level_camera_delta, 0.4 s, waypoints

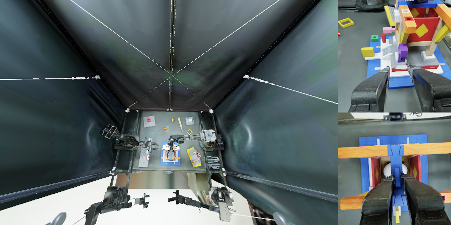R 30 1038 46, -2 86 -51, -100 -1 3, 8. L -111 1095 107, 94 31 -10, -8 -6 -99, 26. Camera 1234, 1 90 43, 100 -1 0

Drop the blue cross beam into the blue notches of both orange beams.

R500501499500500499518 L500500500500500500501
